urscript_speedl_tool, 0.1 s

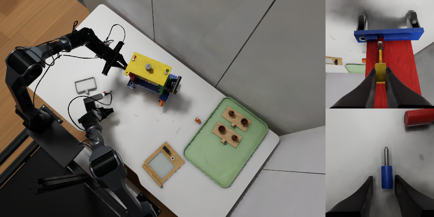R -314 1176 233, -10 95 29, 95 0 32, 32. L -171 1042 419, 63 72 -30, 43 -1 90, 14. Camera 1191, 0 98 22, 100 0 0

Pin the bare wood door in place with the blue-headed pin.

speedl(in_tool([-0.003, -0.002, -0.001, 0.00, 0.00, 0.00]), a=5) # right
rq_move(255) # right
speedl(in_tool([-0.003, 0.003, 0.027, 0.00, 0.00, 0.00]), a=5) # left
rq_move(255) # left
